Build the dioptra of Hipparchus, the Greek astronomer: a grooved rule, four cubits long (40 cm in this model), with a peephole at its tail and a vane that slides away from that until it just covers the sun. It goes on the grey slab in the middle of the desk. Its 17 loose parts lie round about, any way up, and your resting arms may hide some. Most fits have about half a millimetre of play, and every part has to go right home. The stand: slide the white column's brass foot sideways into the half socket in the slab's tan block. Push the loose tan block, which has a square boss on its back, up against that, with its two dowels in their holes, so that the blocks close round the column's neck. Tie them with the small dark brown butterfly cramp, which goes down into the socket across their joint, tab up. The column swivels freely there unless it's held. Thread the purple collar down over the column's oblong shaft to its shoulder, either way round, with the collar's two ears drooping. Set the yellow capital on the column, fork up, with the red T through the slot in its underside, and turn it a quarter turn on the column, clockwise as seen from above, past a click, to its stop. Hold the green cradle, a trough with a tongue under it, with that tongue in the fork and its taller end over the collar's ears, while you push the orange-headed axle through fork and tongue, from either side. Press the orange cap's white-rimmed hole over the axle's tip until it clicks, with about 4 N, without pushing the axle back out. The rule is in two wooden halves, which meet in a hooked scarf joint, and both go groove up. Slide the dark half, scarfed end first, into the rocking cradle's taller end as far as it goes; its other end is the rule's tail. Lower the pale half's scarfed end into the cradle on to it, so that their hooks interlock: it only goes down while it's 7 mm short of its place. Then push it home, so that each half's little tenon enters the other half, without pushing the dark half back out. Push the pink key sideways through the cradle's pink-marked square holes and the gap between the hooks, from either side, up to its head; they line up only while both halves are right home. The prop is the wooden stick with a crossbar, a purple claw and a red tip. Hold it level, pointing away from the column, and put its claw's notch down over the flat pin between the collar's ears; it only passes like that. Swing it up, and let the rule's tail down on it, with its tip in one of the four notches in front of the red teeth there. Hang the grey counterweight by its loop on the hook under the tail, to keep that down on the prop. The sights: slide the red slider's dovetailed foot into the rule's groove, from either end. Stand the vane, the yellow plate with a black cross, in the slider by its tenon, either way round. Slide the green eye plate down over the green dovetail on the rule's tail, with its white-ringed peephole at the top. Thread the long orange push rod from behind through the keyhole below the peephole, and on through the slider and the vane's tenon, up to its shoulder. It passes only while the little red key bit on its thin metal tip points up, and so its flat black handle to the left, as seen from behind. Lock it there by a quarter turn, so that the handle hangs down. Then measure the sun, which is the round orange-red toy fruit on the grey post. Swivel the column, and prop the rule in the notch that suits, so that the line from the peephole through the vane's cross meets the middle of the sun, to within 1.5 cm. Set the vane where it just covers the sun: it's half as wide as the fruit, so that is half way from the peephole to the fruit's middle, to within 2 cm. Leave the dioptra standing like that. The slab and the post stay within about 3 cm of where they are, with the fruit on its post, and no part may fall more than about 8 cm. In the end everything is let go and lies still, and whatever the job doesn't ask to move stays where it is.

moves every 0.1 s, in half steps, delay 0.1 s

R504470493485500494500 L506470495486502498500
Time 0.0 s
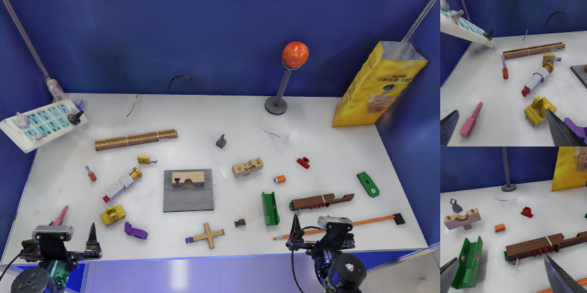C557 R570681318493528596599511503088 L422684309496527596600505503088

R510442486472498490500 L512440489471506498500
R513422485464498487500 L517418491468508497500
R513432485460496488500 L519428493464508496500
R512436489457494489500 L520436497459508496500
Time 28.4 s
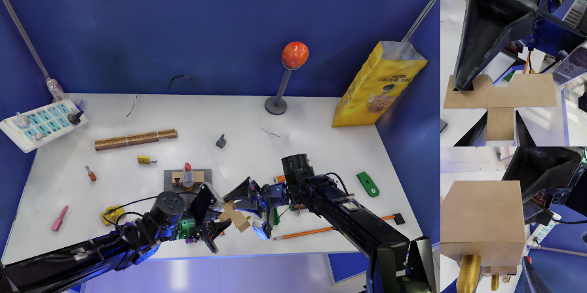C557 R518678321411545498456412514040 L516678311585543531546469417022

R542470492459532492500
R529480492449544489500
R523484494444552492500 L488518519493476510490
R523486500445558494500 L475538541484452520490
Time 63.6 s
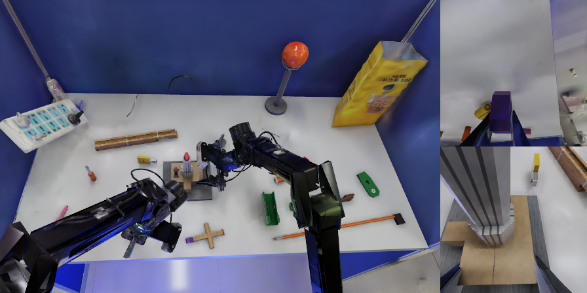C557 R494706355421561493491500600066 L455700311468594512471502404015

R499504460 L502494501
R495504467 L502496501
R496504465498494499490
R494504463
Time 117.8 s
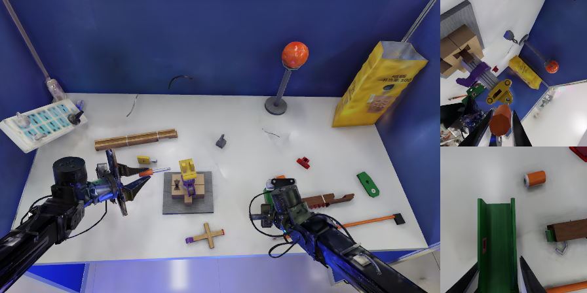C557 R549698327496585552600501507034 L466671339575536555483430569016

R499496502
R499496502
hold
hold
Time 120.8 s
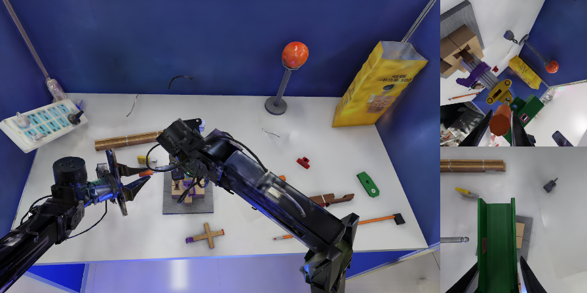C557 R489662342487587547597502524034 L466671339575536555483430569016

hold
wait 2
R498502499499496498490
R498502499499492496490
R499512498499492496490
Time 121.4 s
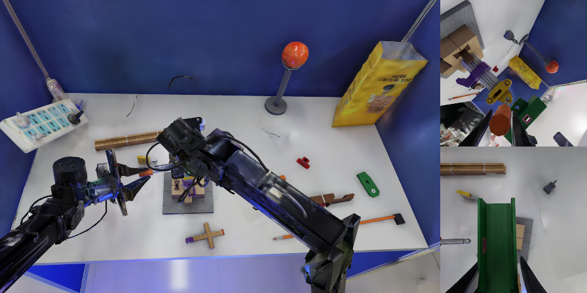C557 R489661342486587548597502525034 L466671339575536555483430569016

R499524498497494495490
R499524498
R496520499
R499522498
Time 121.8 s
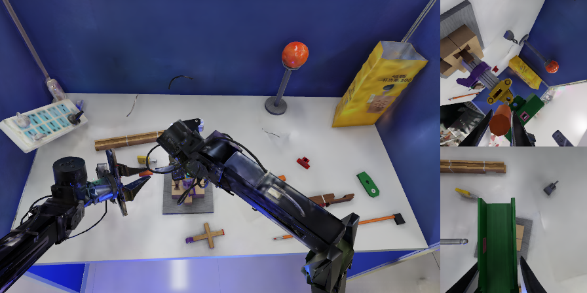C557 R489663343487586549597500526034 L466671339575536555483430569016

R497526495
R498532493494496498490
R498536491492496498490
R498534491490496497490
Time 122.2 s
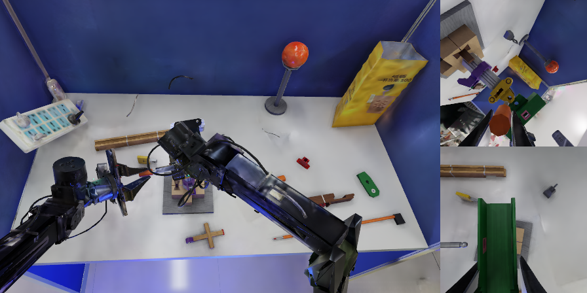C557 R489663344486585551597501525034 L466671339575536555483430569016

R499534489491496495490
R499534489489496495490
R500534487489496495490
R500534487489496495490
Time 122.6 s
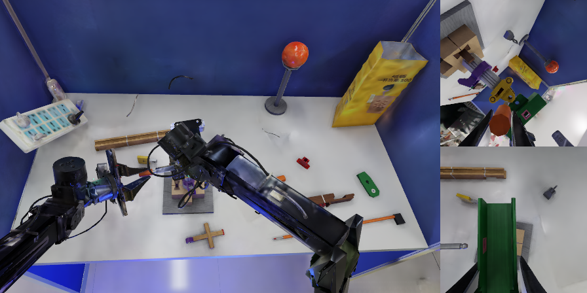C557 R489663344486584552597501525034 L466671339575536555483430569016

R500534487489496495490
R501530490488496497490
R501530490488496497490
R500530487488496497490
R498530487488496497490
R498530487488496497490
R500532487488496497490
R500530487488496497490
R499524489487496496490
R498516493483494495490
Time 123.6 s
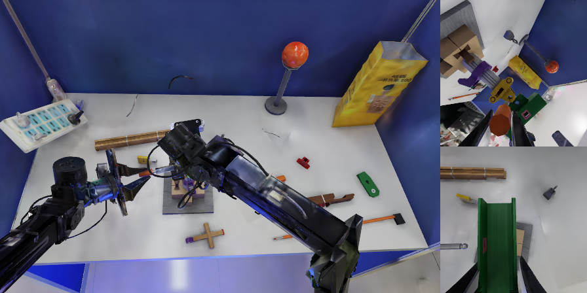C557 R489663344486584552597500526034 L466671339575536555483430569016

R500508494482494497490
R499504496484494497490
R501496496486494498490
R502490501488494499490
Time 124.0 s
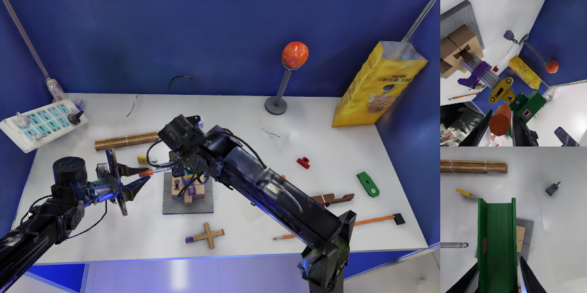C557 R488663344486589544596502528034 L466671339575536555483430569016

R502492501492496498490
R502496501
hold
hold
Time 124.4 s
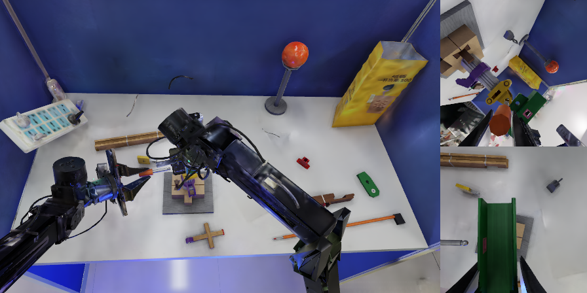C557 R489663344487590540596502529034 L466671339575536555483430569016

R498494499
R500496500
hold
hold
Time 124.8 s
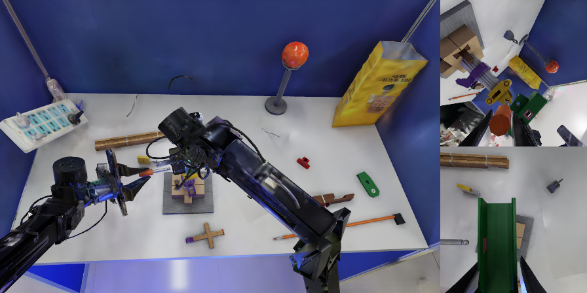C557 R489662344486590540596502529034 L466671339575536555483430569016

hold
R500500494504498501490
R500500487508496500490
R495494488510494501490
R497494495508496500490
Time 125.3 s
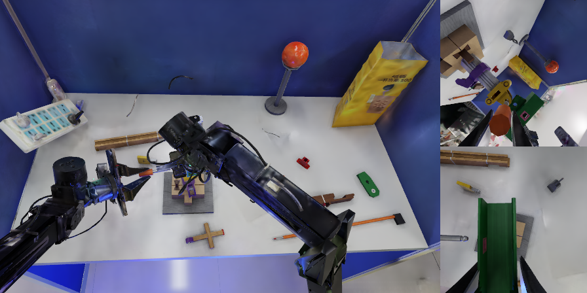C557 R489663342485590542595501532034 L466671339575536555483430569016

R499494502506500502490
R501492504
R501492504
R501492504
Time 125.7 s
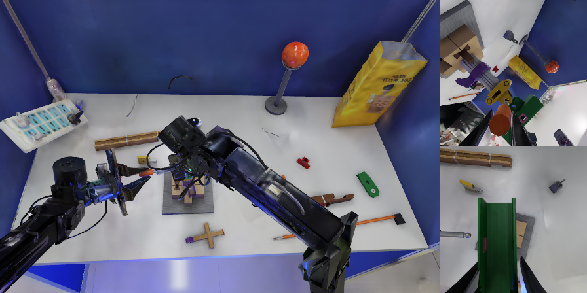C557 R489663342485589543595501532034 L466671339575536555483430569016

R501494504
R501494504
R501496502
hold
hold
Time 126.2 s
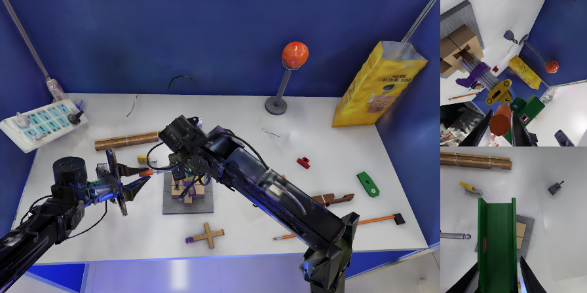C557 R489663342485588544595501532034 L466671339575536555483430569016

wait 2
R500500500502498501490
R500498500
R500506500
R500516500
R500514500
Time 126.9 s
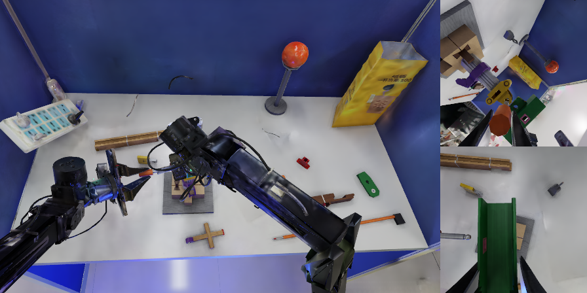C557 R489664342484588544595501532034 L466671339575536555483430569016

R498510499
R500512500
R500514500
R500514500
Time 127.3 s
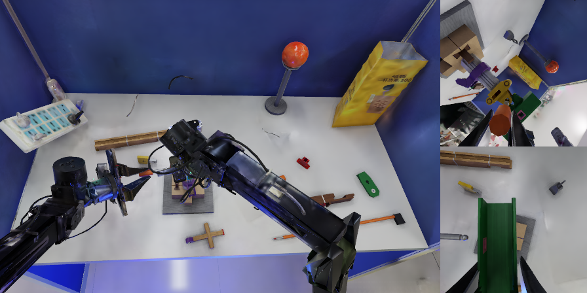C557 R489666342484588544595501532034 L466671339575536555483430569016

R500514500
R500512500
R500506500
hold
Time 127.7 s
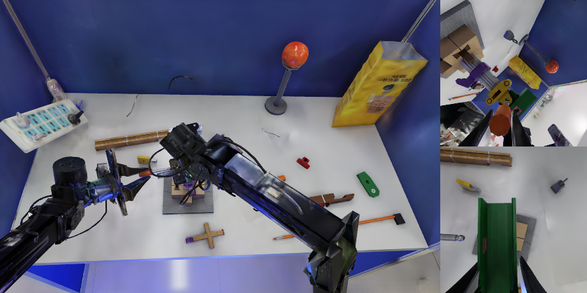C557 R489668342484588545595501532034 L466671339575536555483430569016

hold
hold
hold
R500502500
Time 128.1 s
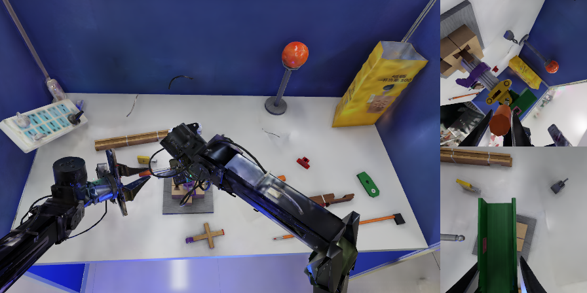C557 R489668342484588545595501533034 L466671339575536555483430569016

R500504500
hold
hold
hold
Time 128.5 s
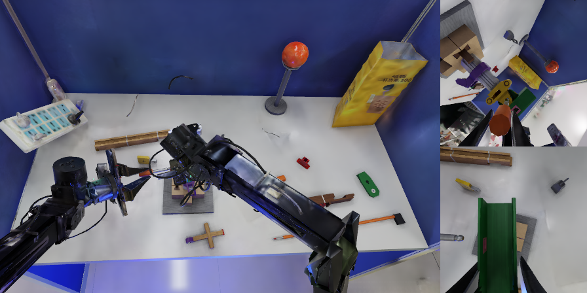C557 R489668342484588545594501533034 L466671339575536555483430569016

hold
L510500501502496501490
L519500499502492501490
L522498502502492501490
L511498505500492500490
L507498504500492500490
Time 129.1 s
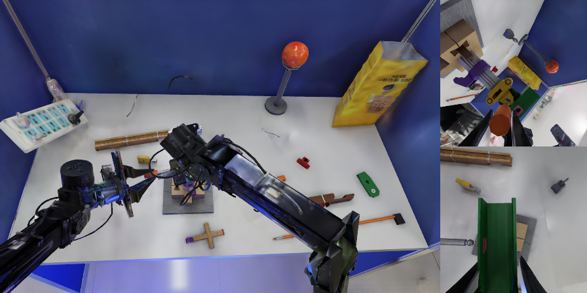C557 R489668342484588545595501533034 L470671338574536557481429568016

L510500503500492500490
L512500501502492501490
L513498504502492501490
L512498503502494499490
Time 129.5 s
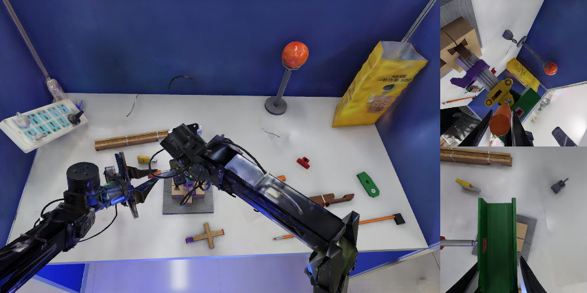C557 R489668342484588545595501533034 L472671338572536560479429567016

L505498504
hold
L497500503
L497502503
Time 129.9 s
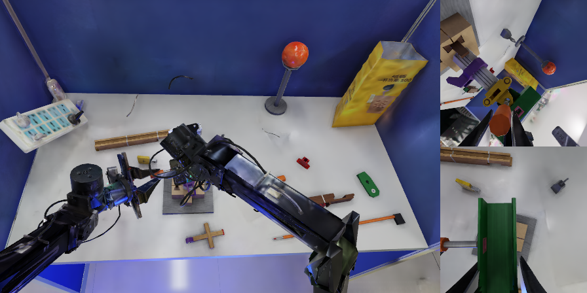C557 R489668342484588545595501533034 L473671338571535561478429567016

hold
hold
hold
hold
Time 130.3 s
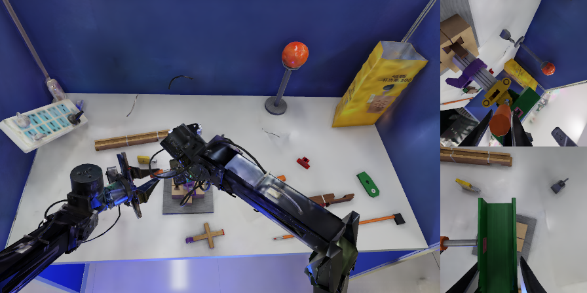C557 R489668342484588545595501533034 L473671339571535561478429566016

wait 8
L506500502
L512500503
L512498503
L513494506
L515494506
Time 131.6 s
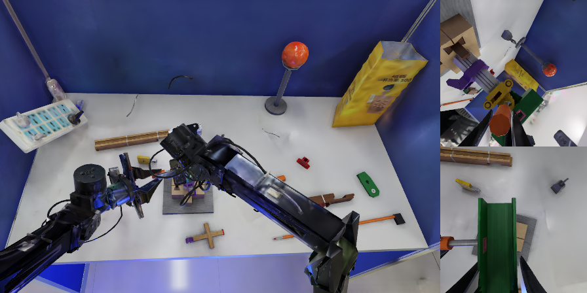C557 R489668342484588545595501533034 L474672339570536561478429567016

L511494505
L510494503
R497500497 L506494500
R497500497 L506494500
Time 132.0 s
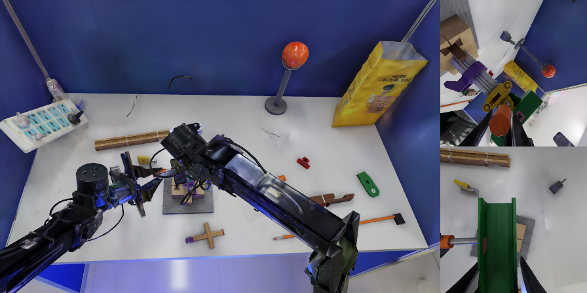C557 R489668342485588545595500532034 L474672340570536562477429567016

R497500497 L506492500
R497500497 L506492500
L506494500
L506494500
L506494500
L506494500
L506494500
L506494500
L506494500
L506494500
L506494500
L506494500
L499496498
L492498498500500500490
L488500497
L485500495
L485502494
R505498504 L493498494
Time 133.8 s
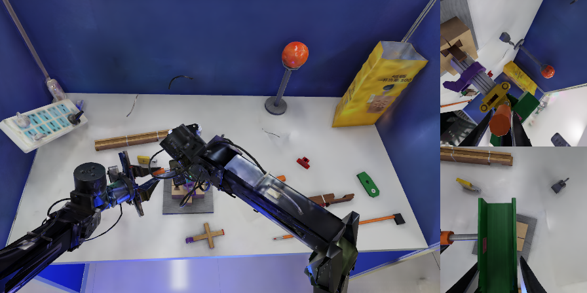C557 R488668341484588544594501533034 L473672340570536562477429567016

R507498506 L499496496499504502490
R507498506 L499498496
R505498506 L497500497
R505500506 L497502495
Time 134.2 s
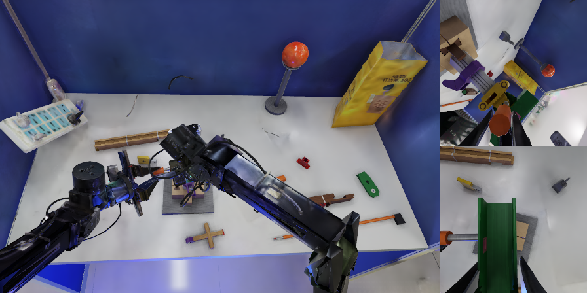C557 R488668341483588544594501533034 L473671340570536562478429567016

R503500505 L497502495
R503500503 L497502497
R503500503 L495502496
L497502497
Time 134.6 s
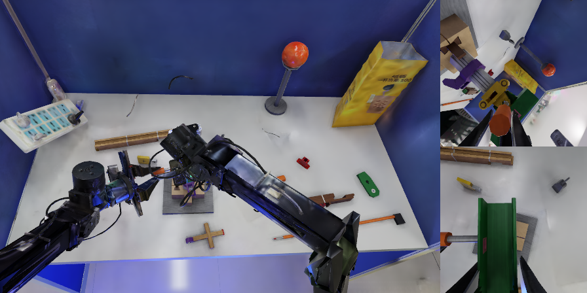C557 R489668341483588544594501533034 L473670339571536561478429567016

L496504499
L496504501
L496504501
hold
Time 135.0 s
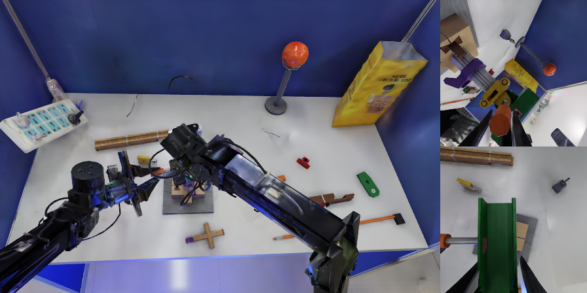C557 R489668342483588544594501533034 L473671339571536561479429567016

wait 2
L499504498
L499504496502500501490
L499502498
hold
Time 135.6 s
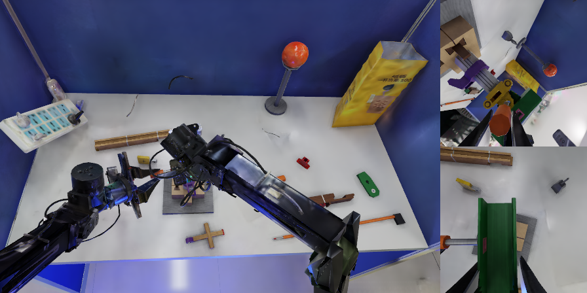C557 R489668342484588544594501533034 L473672339571537561479429567016

L499496502
L499496502
hold
L499496502
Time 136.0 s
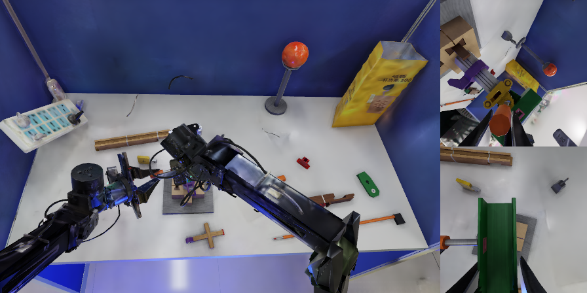C557 R489668342484588545594501533034 L473671339571536561479429567016

L499496502504500499490
L505498504
L511498505
L510502503
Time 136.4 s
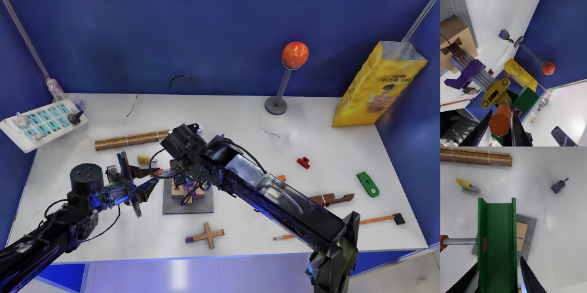C557 R489668342484588545594501533034 L473671339571535562479427565016

L511500505
L514498508
L510500507
L505500504
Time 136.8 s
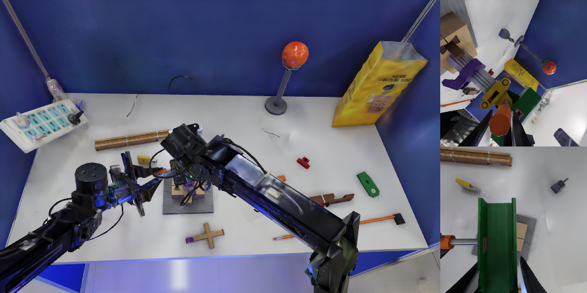C557 R489668342484588545594501533034 L475671340571535561479427565016

L503500503
hold
hold
hold
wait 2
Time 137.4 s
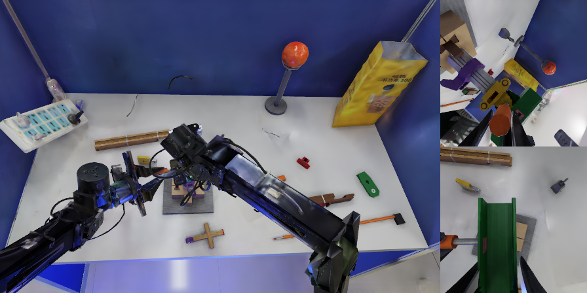C557 R489668342484588545594501533034 L476671340571535562479427565016

hold
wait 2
L512500503
L521500506
L527500508499500498490
